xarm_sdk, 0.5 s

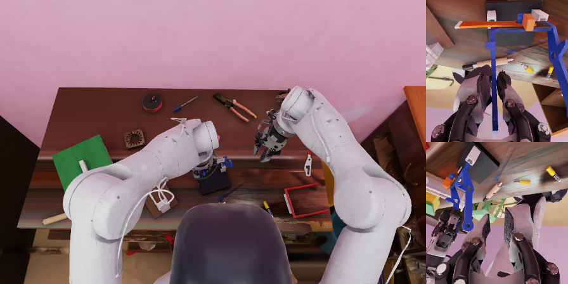R 473 -155 223, -16 37 -92, -49 -83 -25, 19. L 432 34 175, 1 -3 -100, 30 -95 3, 6. Camera 78 14 1111, 45 -2 -90, -1 -100 1
right.set_servo_cartesian([473.4, -155.0, 222.6, -164.8, 18.4, -25.7])
right.set_gripper_position(131)
left.set_servo_cartesian([432.1, 34.3, 175.0, 178.2, -0.2, 17.6])
left.set_gripper_position(45)

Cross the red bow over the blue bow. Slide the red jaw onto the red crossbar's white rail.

right.set_servo_cartesian([473.6, -155.2, 222.6, -164.8, 18.4, -25.7])
right.set_gripper_position(135)
left.set_servo_cartesian([432.6, 33.7, 167.6, 178.2, -0.2, 17.9])
left.set_gripper_position(0)
